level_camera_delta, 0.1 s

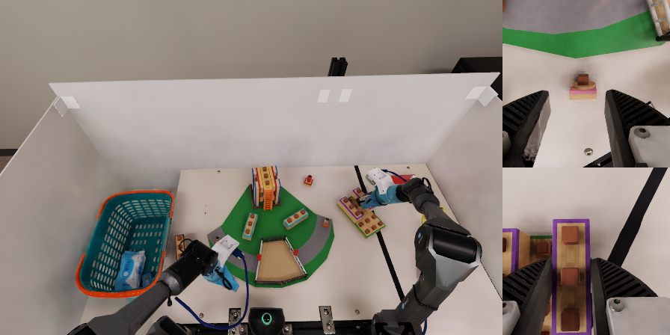R 418 851 527, -23 87 44, 88 -1 48, 31. L -108 836 241, 8 99 11, 81 0 -59, 48. Camera 905, -1 78 63, 100 1 0

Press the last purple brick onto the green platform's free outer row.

R500487497498499500469 L500500500500500500501
